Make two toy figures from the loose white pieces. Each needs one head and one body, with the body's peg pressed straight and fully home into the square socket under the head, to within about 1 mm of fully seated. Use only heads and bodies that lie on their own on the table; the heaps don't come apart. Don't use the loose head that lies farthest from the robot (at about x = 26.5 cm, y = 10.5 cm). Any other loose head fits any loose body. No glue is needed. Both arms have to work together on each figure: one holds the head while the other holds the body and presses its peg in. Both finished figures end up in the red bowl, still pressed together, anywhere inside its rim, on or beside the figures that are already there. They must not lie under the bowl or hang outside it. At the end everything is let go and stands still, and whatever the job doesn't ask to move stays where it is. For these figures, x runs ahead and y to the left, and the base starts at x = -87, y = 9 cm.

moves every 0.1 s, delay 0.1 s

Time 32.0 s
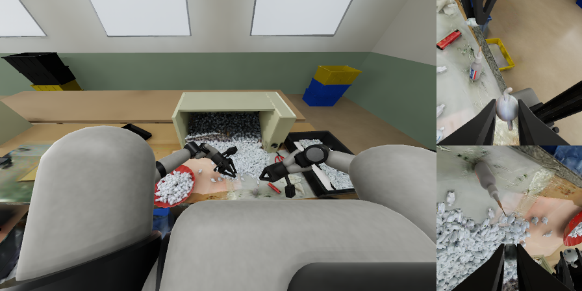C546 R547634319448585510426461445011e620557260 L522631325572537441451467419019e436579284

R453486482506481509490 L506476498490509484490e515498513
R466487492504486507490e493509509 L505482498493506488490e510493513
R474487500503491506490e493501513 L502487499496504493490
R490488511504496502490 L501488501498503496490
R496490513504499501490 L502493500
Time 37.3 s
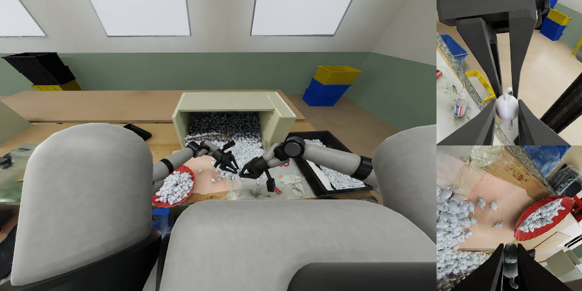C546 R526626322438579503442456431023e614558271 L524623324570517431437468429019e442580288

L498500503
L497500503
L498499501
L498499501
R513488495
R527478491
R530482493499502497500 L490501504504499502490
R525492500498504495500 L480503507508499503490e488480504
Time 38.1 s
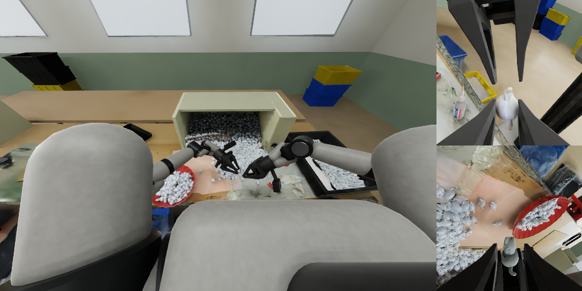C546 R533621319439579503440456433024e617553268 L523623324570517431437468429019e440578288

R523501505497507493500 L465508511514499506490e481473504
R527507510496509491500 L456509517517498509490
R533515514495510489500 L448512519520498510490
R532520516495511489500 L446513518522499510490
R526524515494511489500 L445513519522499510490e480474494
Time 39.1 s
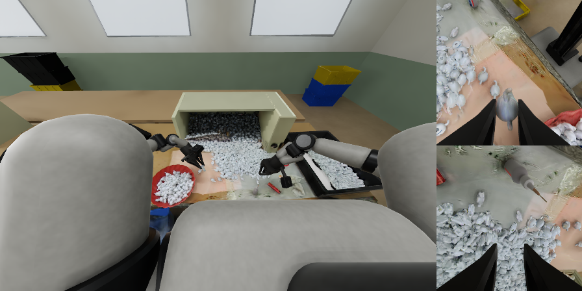C546 R557642333471596506409475467024e613556273 L475635341558574465443506418019e423560283

R505534504494510490500 L445517516521499510490
R503535504494510491500 L445519514520499509490
R499532501495509492500 L452519511517499508490
R497528499495508493500 L459519509515499507490
R495520498496506496500 L475516505511500505490
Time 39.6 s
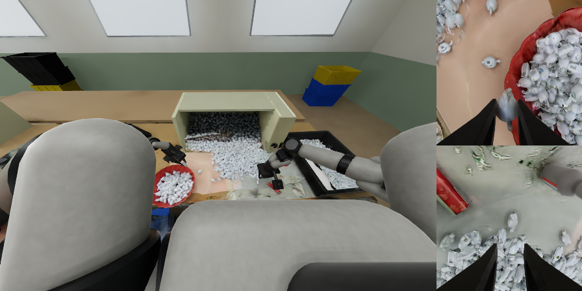C546 R560659335489599501402489485024e607565278 L450643350545589495442525422019e419559278

R496514499498504497500 L485515501507500503490
R497506498 L494508500504500502490
R498502497 L498502499
R499500498
hold
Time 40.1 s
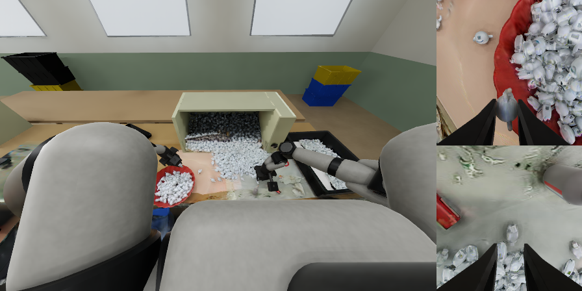C546 R559663335492600500401492488024e605568280 L446646351543591501442528423019e419560277

hold
hold
hold
hold
hold
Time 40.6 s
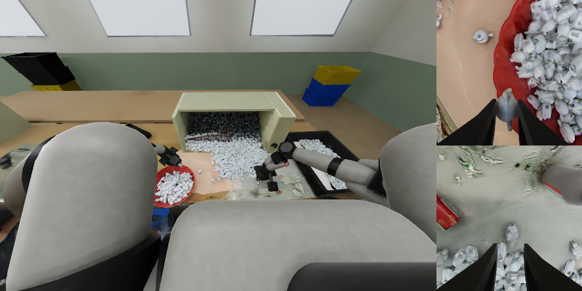C546 R559663335492600500401492488024e605568280 L446647351542591501442528424019e419560277

R499502498499501500500 L500503499
R499504498 L500506500
R498505497500502500500 L501507500
R498505498 L502506501
R499504498 L502504502
R499504500 L501505502
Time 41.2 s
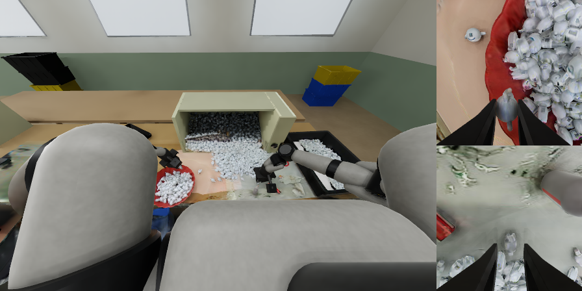C546 R558665334491600499401491491024e604570279 L445650350541591501442527423019e420562277

R499504502 L501505501
R500505501 L502506500
R500503502 L502505501
R500503502 L501505501
R500503502 L501505501499501499490
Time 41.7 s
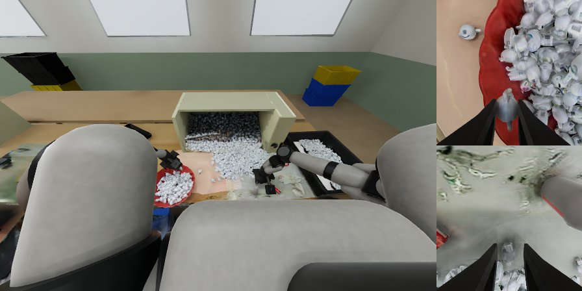C546 R558668333492600498401492491024e603571279 L445654350541591501442527424019e421565278

R500501502 L502503501
R501501503 L503503501
R501501504 L501504500
R501502503 L500503500
R500502502
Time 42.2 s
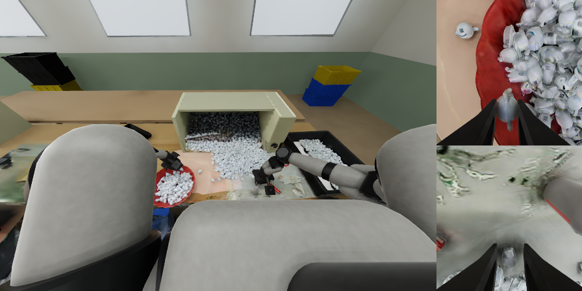C546 R558669333492600498401492491024e602572280 L445657351542591500442527424019e423567280

R500500500 L500500500
L500500500
R500499500
R502499500
R501498500
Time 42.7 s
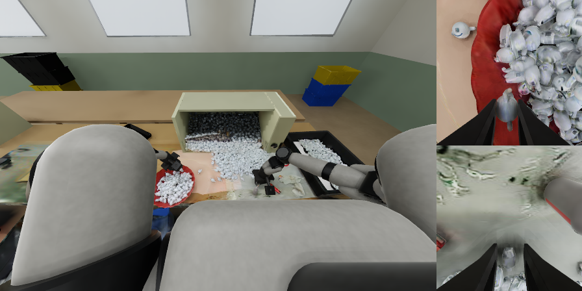C546 R558670333492600498401491490024e602572280 L445657350542591500441527424019e424568280

R501497500
R501497500
R502497500
R502498500
R501498500
R501498500
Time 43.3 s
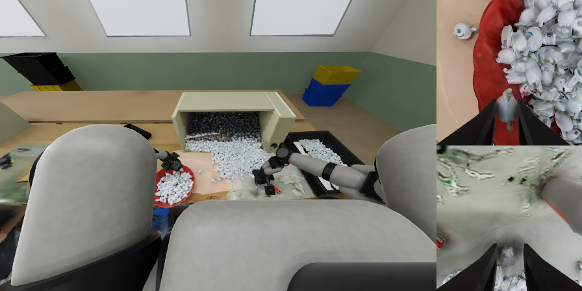C546 R558669333491600499401491491024e603572279 L445657351542591500441527424019e424568280

R501498500
hold
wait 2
R500497502 L500497500
R500496505 L501495501
R500499504 L501495501
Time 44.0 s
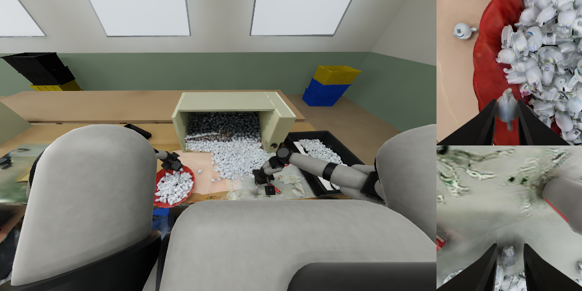C546 R558669333491600499401491491024e603572279 L445657351542591500441527424019e424568280

R500501503 L502496501
R500501503499500500475 L500498500500499500516
R500500503500500500475 L500498500500499500516
R499499502500499500489 L500498500500499500514
R499499502500499500490
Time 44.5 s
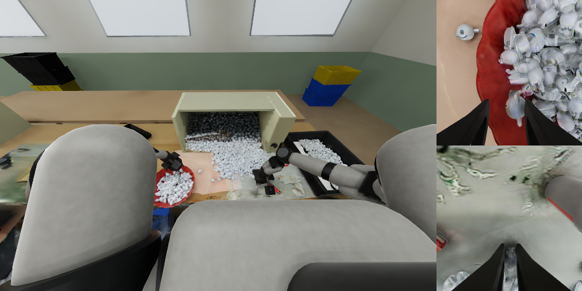C546 R558670333492600498401492492010e602572280 L445657351542591500442528424033e423567280

R499498502500499500490
R500499502
R500499501
hold
hold
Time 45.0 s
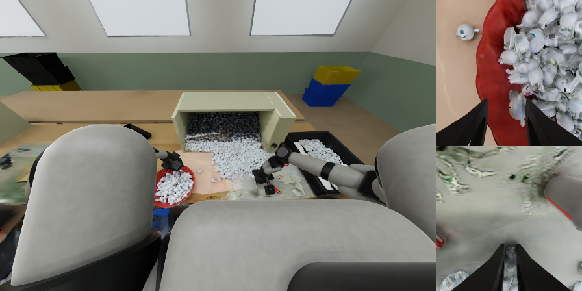C546 R558670334492600498401491491010e602572280 L445657351542591501442528423034e423566279

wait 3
R500488501 L497488500
R501476501 L495477501
R501464502 L498479499499500502500
R505460501 L504483499499499503500
R503453499502496502490 L519492494497499504500
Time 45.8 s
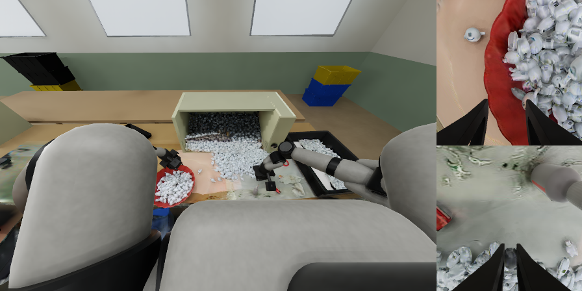C546 R557660335491600498401491491010e605567280 L446651350542591500443527423034e420563278

R500447498503492504490 L528497492496499504500
R487447489504487508490 L535499492496499504500
R475451481506484510490 L537501493497498505500
R464467469507480511490 L537504492496498505500
R462481462507479511490 L537505492496499505500
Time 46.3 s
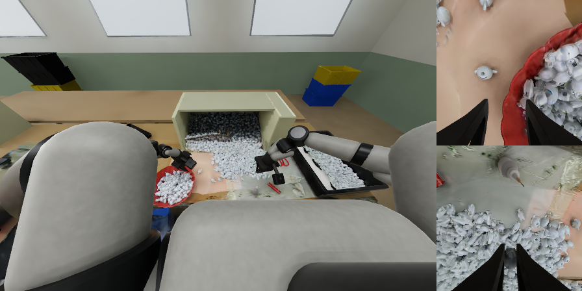C546 R547634330476597506409480465010e612555276 L464651345535594495444516419034e419561277

R460493458506479513490 L538506493496499505500
R461497460506479513490 L542507493497500504500
R469501468506480513490 L540509494497499505500
R474501475506480513490 L539511493496499505500
R485503483506482511490 L535512494497500504500
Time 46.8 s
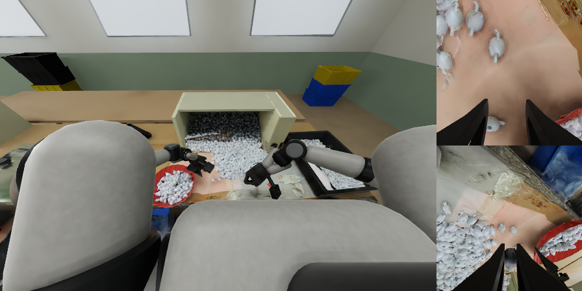C546 R531632315455589505432469433010e614558270 L481656341528596489447506415034e423565279

R490501489505484510490 L530512495498500503500
R494499492503489508490e501488502 L519511497498500503500
R497499494502493505490e501482505 L511510497
R504497502502497501490 L503507498
R503496506 L500503499
